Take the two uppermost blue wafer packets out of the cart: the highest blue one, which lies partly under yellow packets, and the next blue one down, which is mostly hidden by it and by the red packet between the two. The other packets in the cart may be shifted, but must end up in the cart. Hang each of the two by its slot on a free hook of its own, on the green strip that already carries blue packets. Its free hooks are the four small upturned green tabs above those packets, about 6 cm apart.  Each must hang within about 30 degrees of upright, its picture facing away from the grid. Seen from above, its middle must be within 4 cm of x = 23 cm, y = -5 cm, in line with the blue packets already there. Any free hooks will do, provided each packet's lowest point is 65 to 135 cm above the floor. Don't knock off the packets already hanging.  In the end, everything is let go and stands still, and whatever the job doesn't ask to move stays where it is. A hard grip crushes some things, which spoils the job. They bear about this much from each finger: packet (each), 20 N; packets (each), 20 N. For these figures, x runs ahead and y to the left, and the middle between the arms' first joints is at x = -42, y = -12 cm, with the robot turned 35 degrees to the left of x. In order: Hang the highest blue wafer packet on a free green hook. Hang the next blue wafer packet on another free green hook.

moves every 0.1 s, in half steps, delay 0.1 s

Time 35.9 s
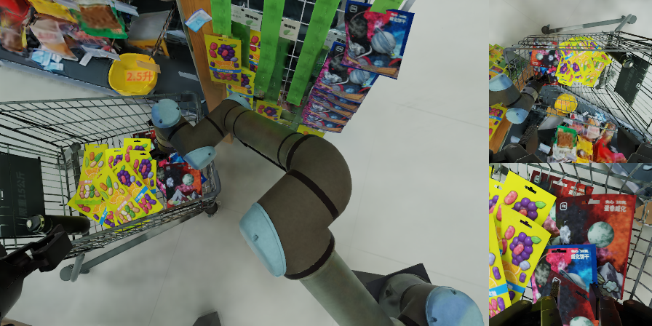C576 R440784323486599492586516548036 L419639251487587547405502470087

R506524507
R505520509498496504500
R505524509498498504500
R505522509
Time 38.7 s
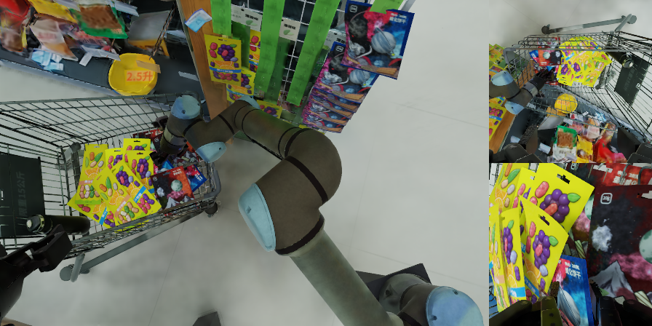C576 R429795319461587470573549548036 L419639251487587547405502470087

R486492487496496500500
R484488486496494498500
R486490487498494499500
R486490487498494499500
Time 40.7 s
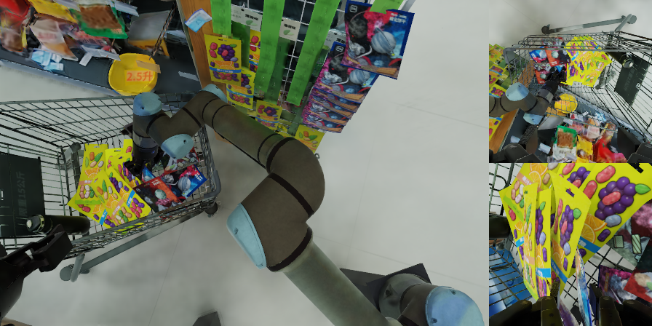C576 R416785307476588459568545558035 L419639251487587547405502470087

R489502486503490493494
R490504489503492493493
R492504490503494493493
R490502489504494491493
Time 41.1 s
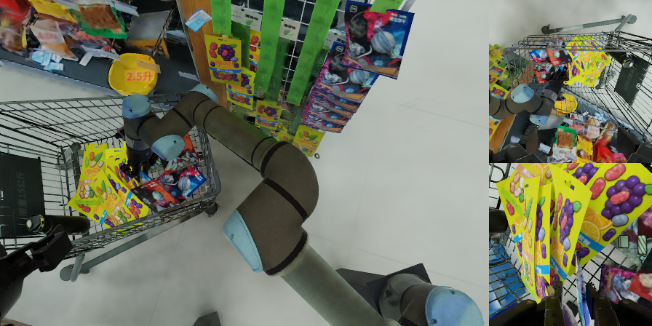C576 R414784305483590460567541563022 L419639251487587547405502470087

R495504491503496493500
R495504491
R498504490502498496500
R497504488
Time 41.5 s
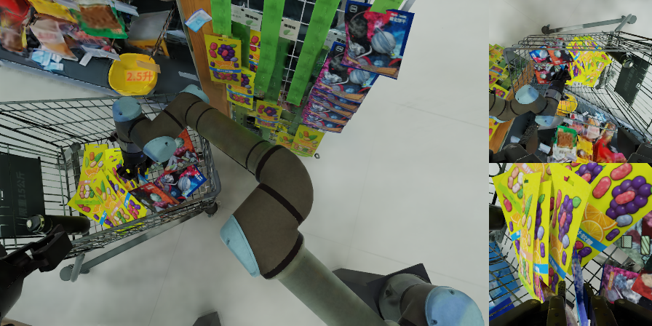C576 R413784304486591461567537565022 L419639251487587547405502470087

R499504488502496496500
R499504488
R499504488
R499504493
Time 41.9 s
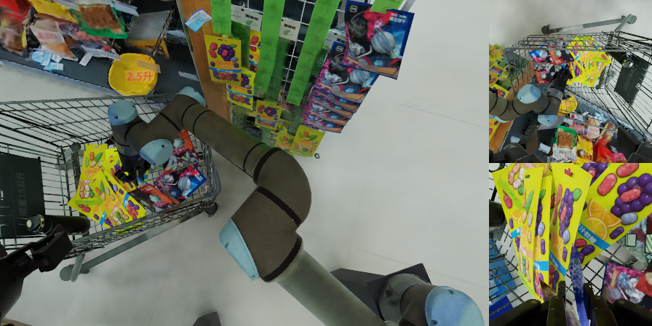C576 R413785302489592462566536566022 L419639251487587547405502470087

R499502493503498499500
R501500494
R501500494
R500498496
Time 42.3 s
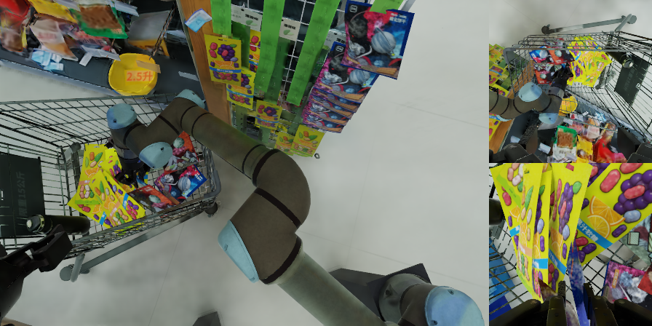C576 R413785301489592463566534567022 L419639251487587547405502470087

R498498495
R499498493
R501498494
R501498494
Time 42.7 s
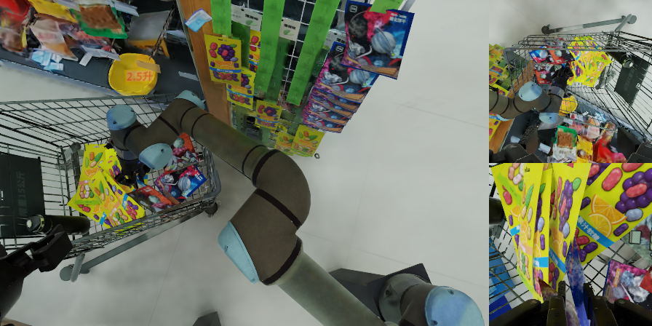C576 R413785300489592463566534567022 L419639251487587547405502470087

R501498494501500498500
R499498493
R501498494
R500498496
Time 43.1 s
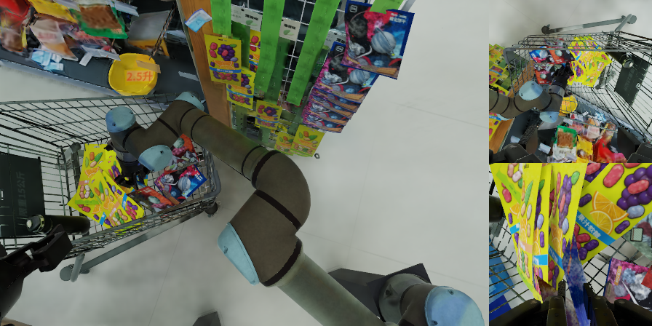C576 R413785299490592463566534567022 L419639251487587547405502470087

hold
hold
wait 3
R502500496505490498500
R503500493511480494500
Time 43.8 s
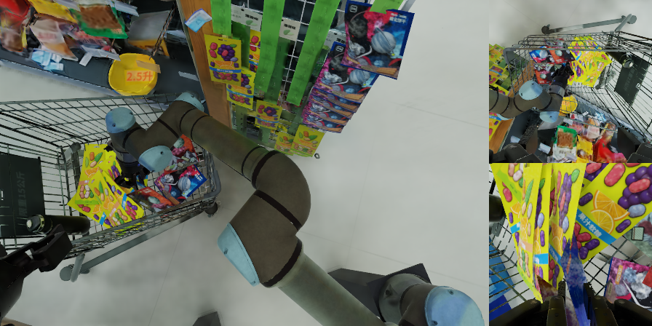C576 R413785298491593464565533568022 L419639251487587547405502470087

R506500492514474493500
R506504492512474492500
R511508494510474492494
R510508498513474490495
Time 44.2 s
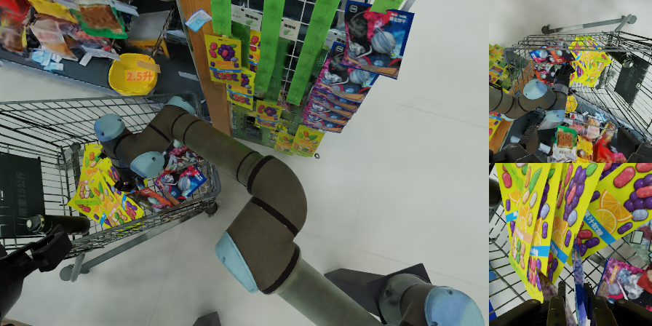C576 R414785297501596471554524581021 L419639251487587547405502470087

R510508502507484494489
R506508505503494497494
R505506504500500500494
R504506502
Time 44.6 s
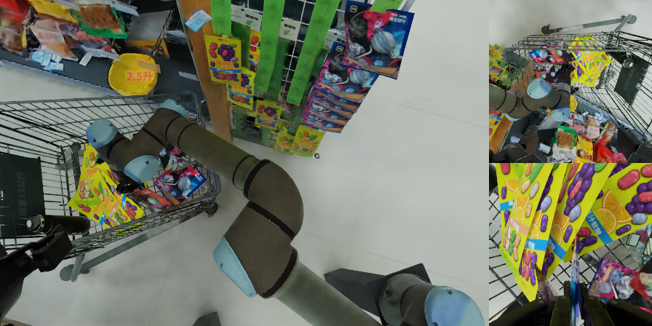C576 R415785297505597475549520585011 L419639251487587547405502470087

R503494503
R501480507
R500470509
R500468511
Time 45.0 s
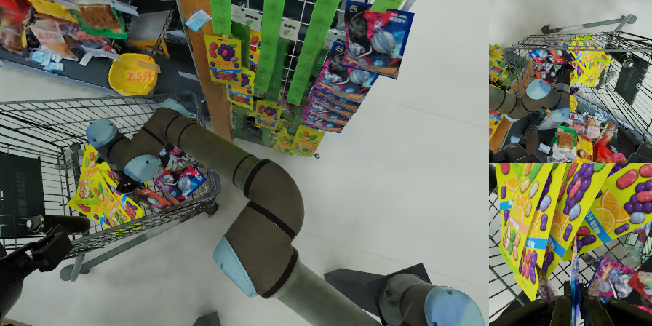C576 R415783298505597475549520585010 L419639251487587547405502470087

R501470513500502500500
R502472516502504501500
R505474518502508501500
R508476517503510503500
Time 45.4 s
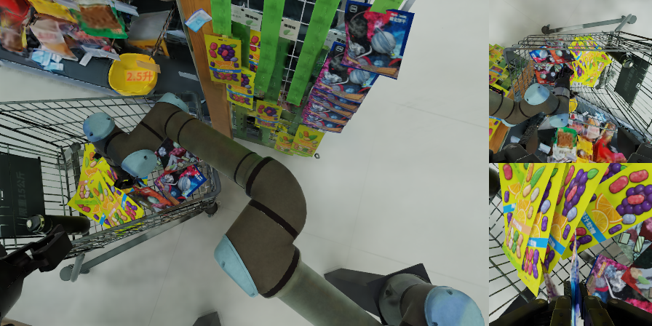C576 R415778300504597475551519584010 L419639251487587547405502470087

R511480520503512503500
R511480520503512503500
R512480523504514502500
R513482521505516504500
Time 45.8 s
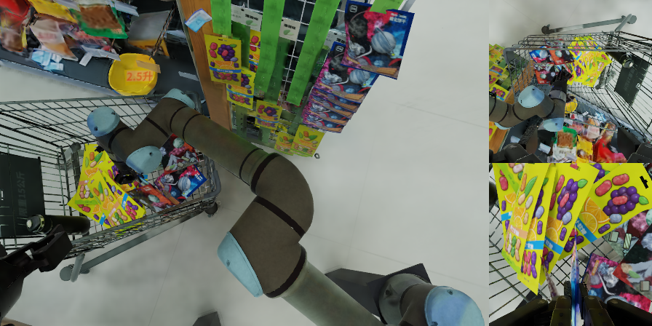C576 R417774303500597477557519580010 L419639251487587547405502470087

R514482524505516504500
R514482524505516504500
R514482524505516502500
R514482522505516504500
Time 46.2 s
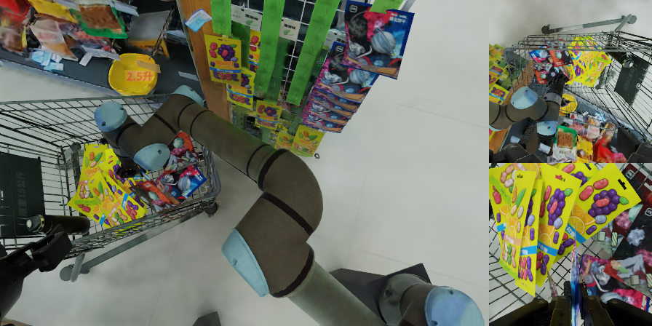C576 R419771307496598480564518575010 L419639251487587547405502470087

R514482524505516504500
R514482524505516504500
R514482524505516502500
R515482524505514502500
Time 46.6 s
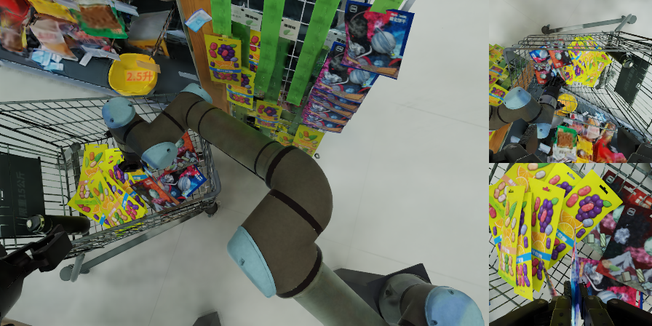C576 R422767311491598484571517568010 L419639251487587547405502470087

R515482524505514504500
R514482524505516504500
R514482524505516504500
R514482524505516504500
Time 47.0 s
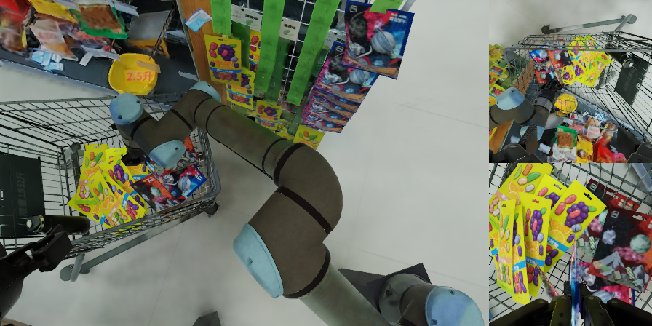C576 R424764315487598488577517562010 L419639251487587547405502470087

R511490516504510502500
R506496507
hold
hold
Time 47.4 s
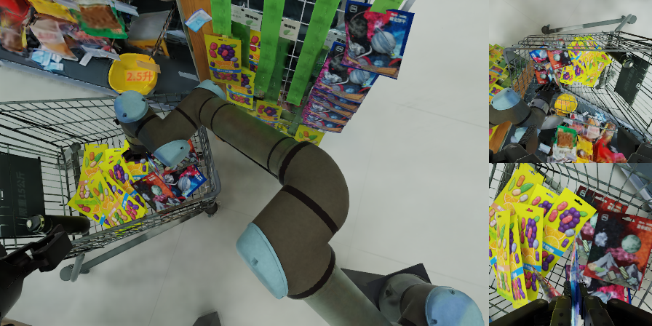C576 R425763317486599490579517558010 L419639251487587547405502470087

hold
R507494503497500501500
R531472509493500501500
R566440519488498501500
R603406524485498504500
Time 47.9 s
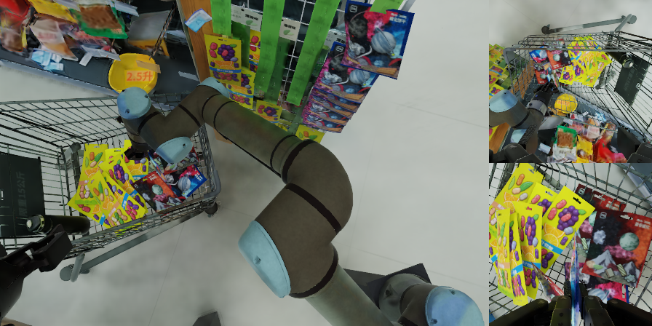C576 R430758318486598486579520558010 L419639251487587547405502470087

R633382522482498507500
R657362511478500510500
R677350496475500513500
R690344473472502518500
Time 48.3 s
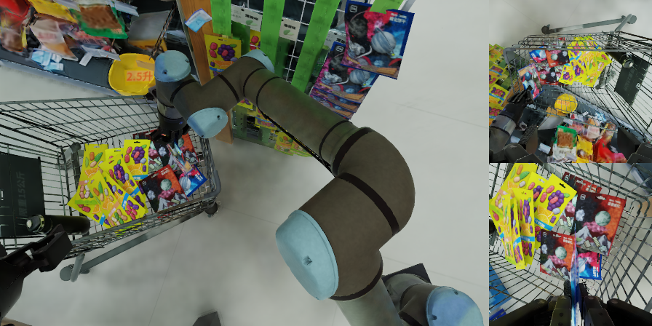C576 R458735320481594473577532555010 L419639251487587547405502470087

R693344451474504523500
R688352428474506528500
R674364409477508531500
R654380396481510533500
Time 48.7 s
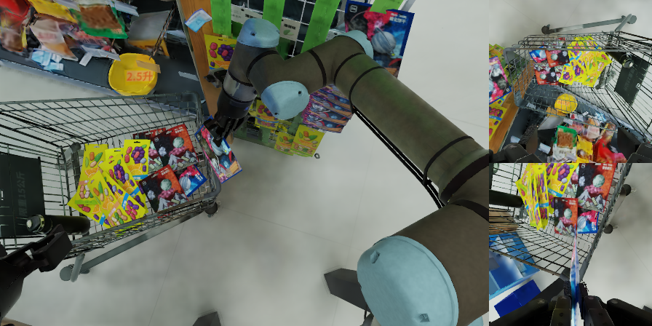C576 R493707309465584458572553545010 L419639251487587547405502470087

R631398388485512533500
R607416388490514533500
R582436394492514532500
R560454406496514529500
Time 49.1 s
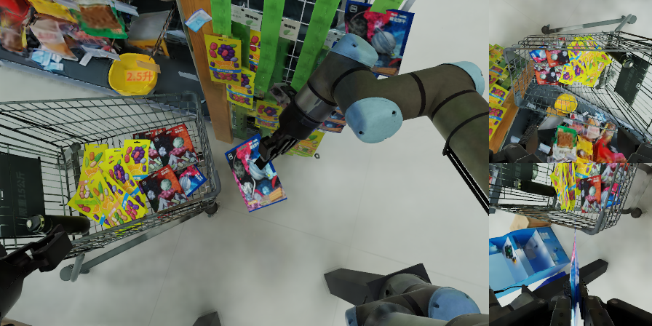C576 R514691288445571456562570535010 L419639251487587547405502470087

R542470425496514523500
R527480444499512517500
R515488467500508511500
R506496487499502506500
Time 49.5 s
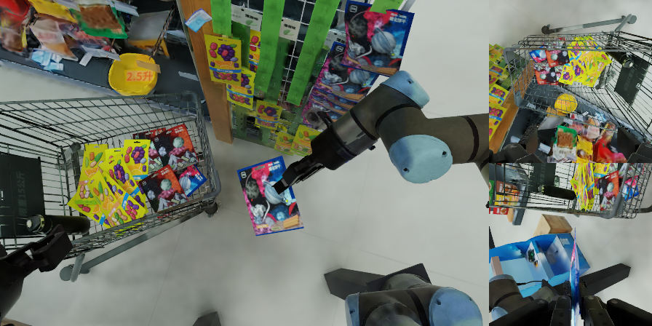C576 R520686276433563460555578530010 L419639251487587547405502470087

hold
hold
hold
hold
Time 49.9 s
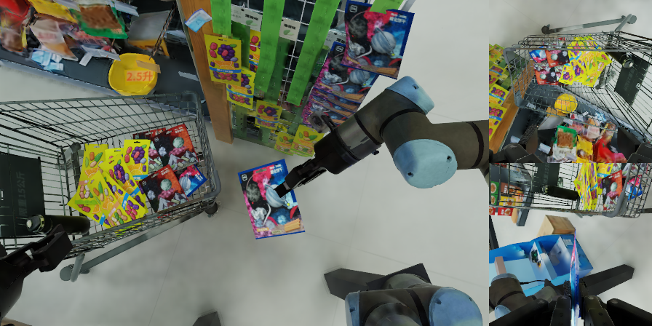C576 R520686276433562459555578529010 L419639251487587547405502470087

R502496505
R506484516502502505500
R513468534504502511500
R522450554507504518500
R532436569510504522500
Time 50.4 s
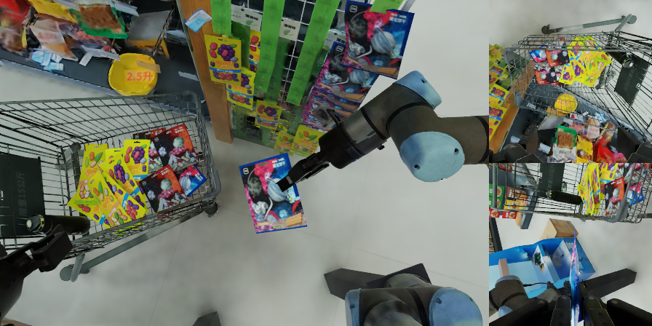C576 R522681281429559462550581530010 L419639251487587547405502470087

R545424581512508527500
R554414590516510529500
R564406597518514532500
R574400599521516531500
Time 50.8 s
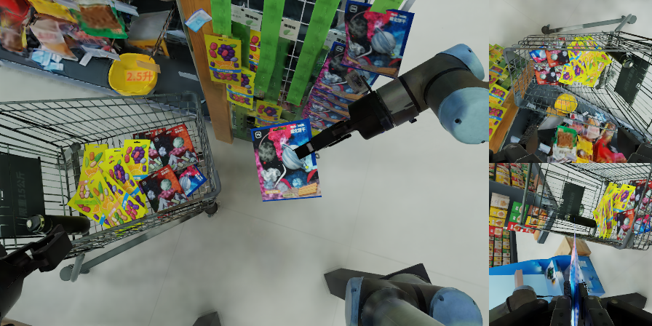C576 R532666297417548471537586536010 L419639251487587547405502470087

R582396600524518530500
R590396597527520527500
R593400592530522526500
R595406582530524522500
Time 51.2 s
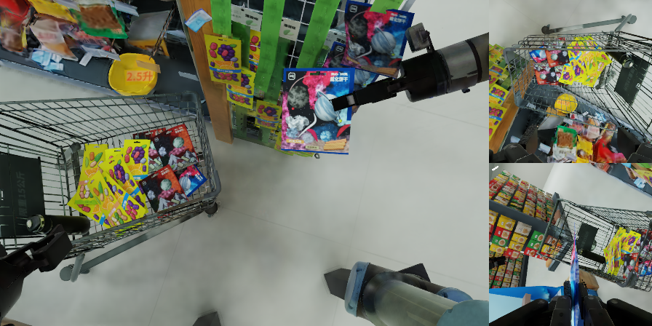C576 R548646315407534490526585546010 L419639251487587547405502470087

R591414571527524519500
R585424560524522515500
R572438550521518512500
R554454535516514507500
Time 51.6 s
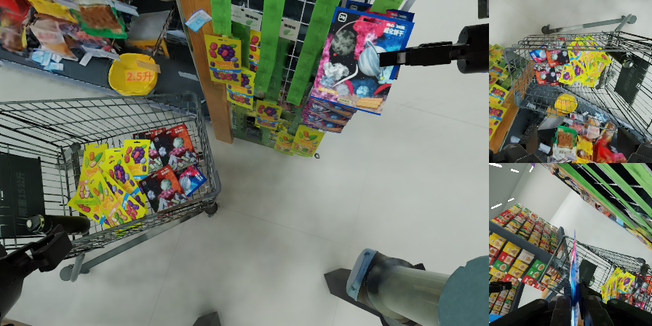C576 R563632327403525508525579556010 L419639251487587547405502470087

R534472522509508504500
R516488509
R504498502
hold
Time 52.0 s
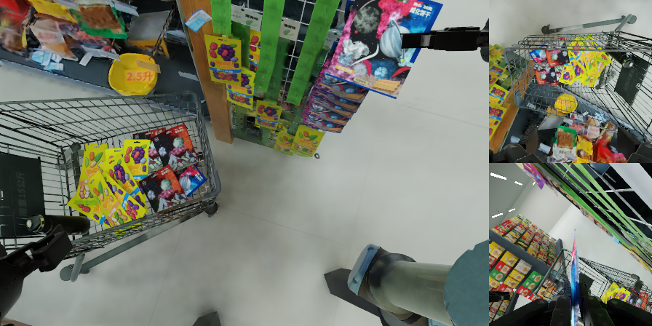C576 R568628330403522512525578558010 L419639251487587547405502470087

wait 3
R502500510
R506500520501498503500
R508500530503498503500
R508502530502498505500
R508500530502498505500
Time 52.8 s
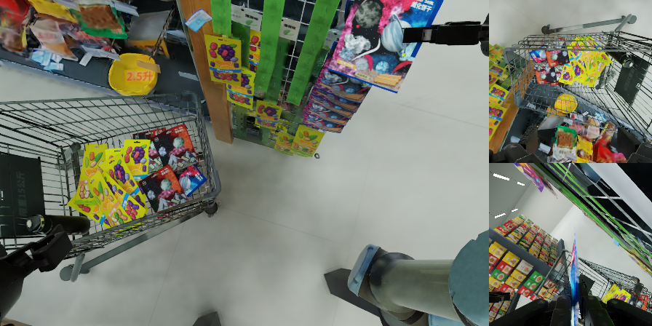C576 R569628334403521512523577559010 L419639251487587547405502470087

R508500530502496505500
R508500530
R507502529503498503500
R506500527
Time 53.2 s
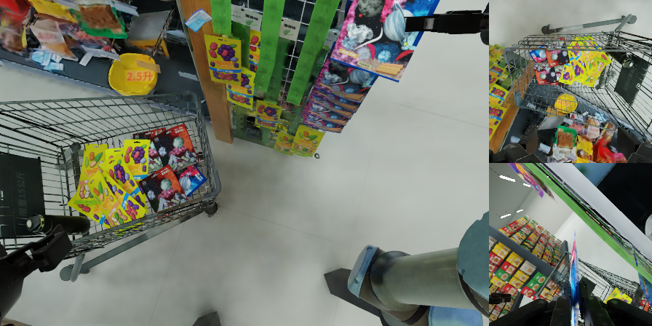C576 R570628339402518510520577560010 L419639251487587547405502470087

R505500522
R504502520
R504504520
R502510514
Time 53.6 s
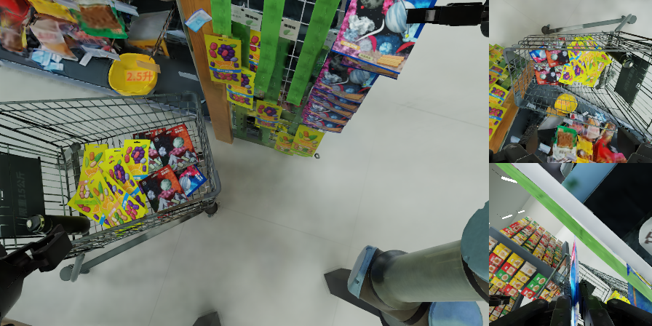C576 R571629343402517510520577561010 L419639251487587547405502470087

R501516507
R500522500
R500524500
R500524500
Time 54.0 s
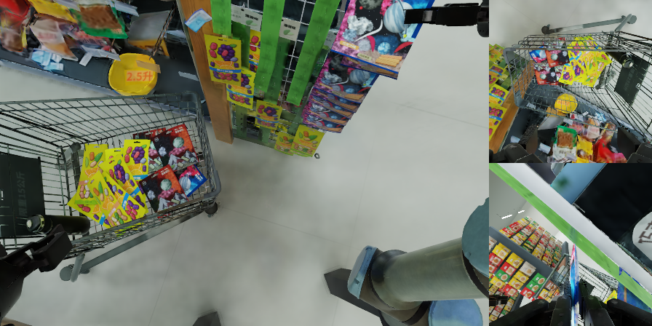C576 R571632343402517510520577561010 L419639251487587547405502470087

R500522500
R500514500
R502512505508500497500
R503512508518500493500
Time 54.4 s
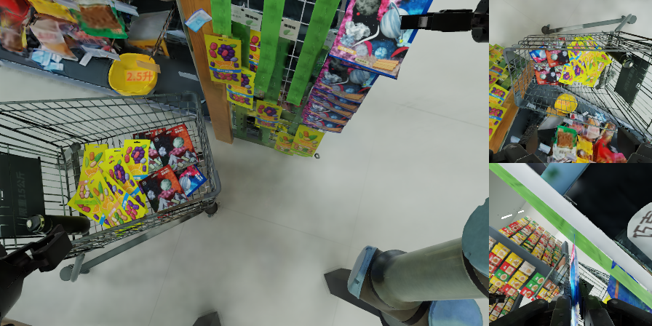C576 R572635344402517510520576562010 L419639251487587547405502470087

R503514508523500493500
R503512508521500492500
R503510508518500493500
R503510508519500491500
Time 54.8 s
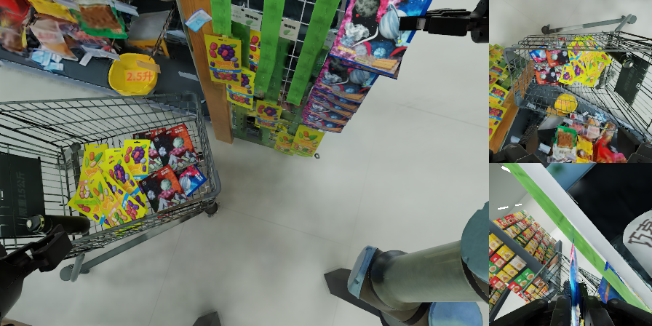C576 R572637345403521513524566572010 L419639251487587547405502470087

R501508507518500493500
R500506504511500496500
R500504504510500498500
R502504505512500497500
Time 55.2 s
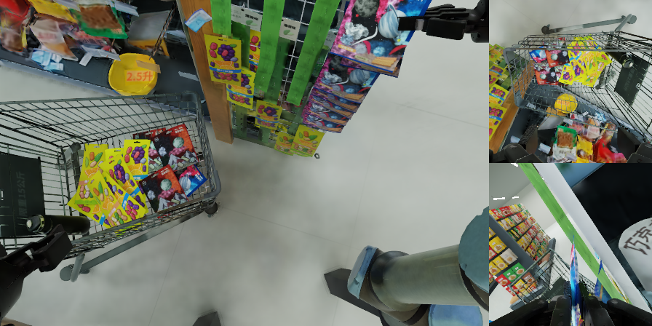C576 R573639346404523515526558577010 L419639251487587547405502470087

R502506505516500494500
R502504505513500495500
R502504505511500496500
R502504505511500496500
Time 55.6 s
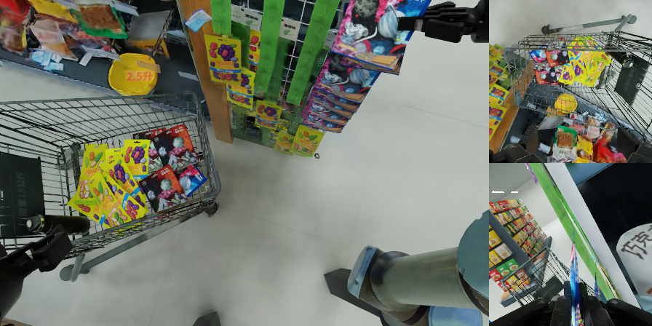C576 R573639347405525517527550582010 L419639251487587547405502470087

R501502503506500496500
R498500499
R497500497
R498500495
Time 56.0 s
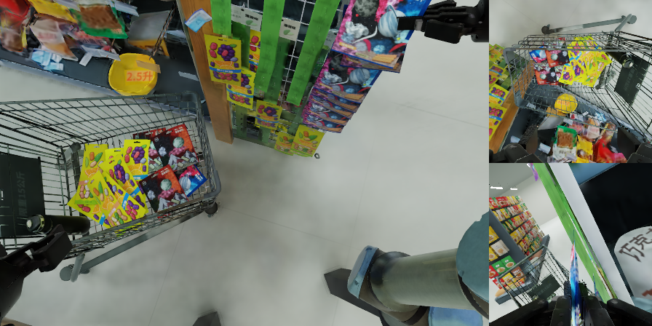C576 R573640347405526518528548583010 L419639251487587547405502470087

R498500495
R498500495
R498500495
R498500495
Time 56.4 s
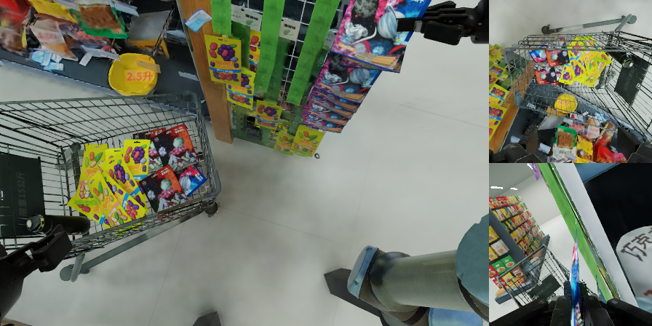C576 R573640347405526518528548583010 L419639251487587547405502470087

R498500495
R499500493
R498500495
R500500496
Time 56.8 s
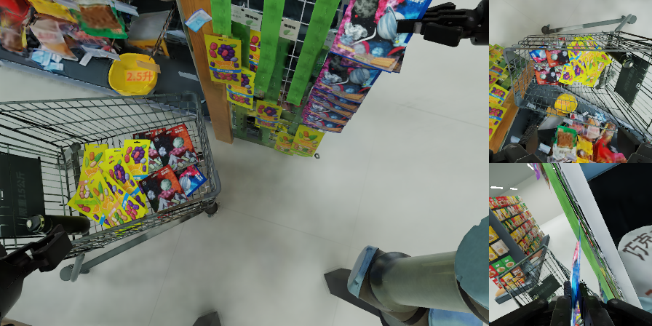C576 R573640346405526518528548583010 L419639251487587547405502470087

hold
hold
hold
R498500499500500500523
R498500499500500500523
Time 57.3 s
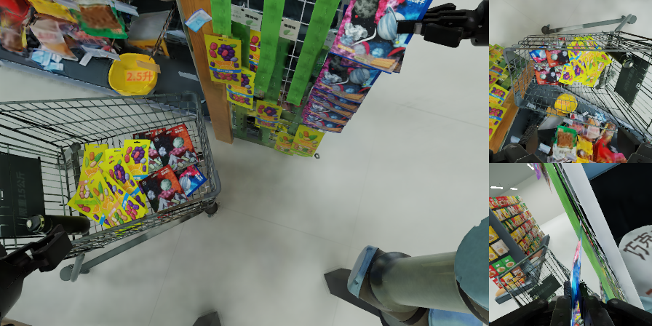C576 R573640345405526518528548583012 L419639251487587547405502470087

R498500499500500500521
R500500500500500500508
hold
hold
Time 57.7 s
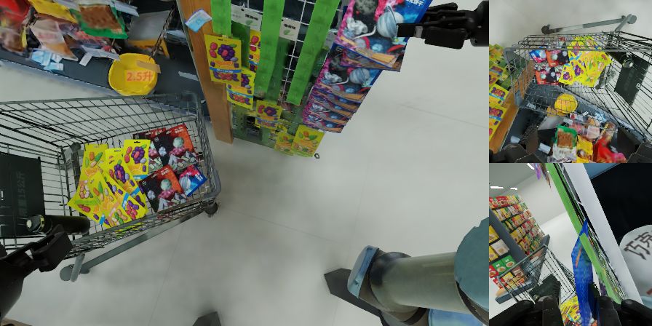C576 R572640345405526517528548583033 L419639251487587547405502470087

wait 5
R510498498
R521494496
R530492496
R530492496
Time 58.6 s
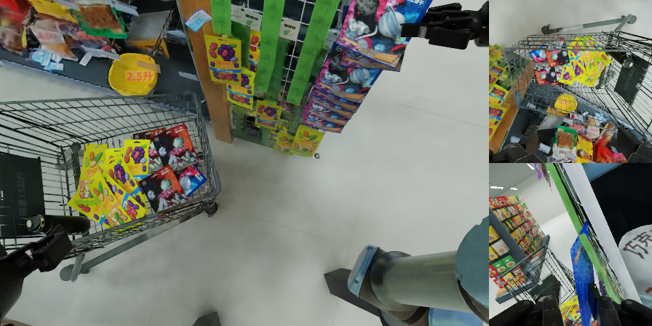C576 R575639345405526518528548583033 L419639251487587547405502470087

R530494496
R530494496
R530494496
R530492496
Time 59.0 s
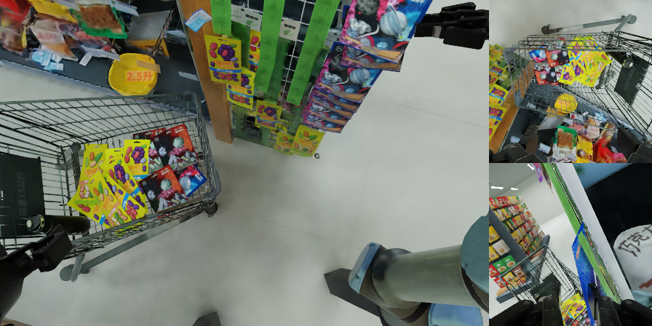C576 R581638344405526518528548583033 L419639251487587547405502470087

R527492494
R525490494
R515486487
R506480481
